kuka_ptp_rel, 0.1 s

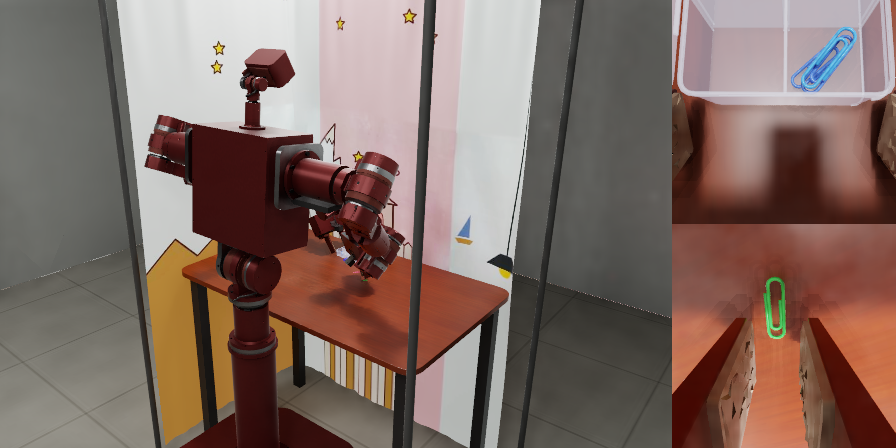R joints 148 -108 12 63 31 -97 102, 423 -64 28, 26 -14 -95, 46 89 0, 15. L joints 19 100 -65 -22 -50 78 81, 559 161 21, -2 -53 -85, -100 9 -3, 64. Camera -1024 -1142 861, 72 60 -34, 64 -77 0

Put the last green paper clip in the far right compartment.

R: PTP_REL {A1 -0.19, A2 -0.04, A3 -0.24, A4 -0.50, A5 -0.08, A6 0.53, A7 -0.03}
R: GRIP(14.6)
L: GRIP(51.2)
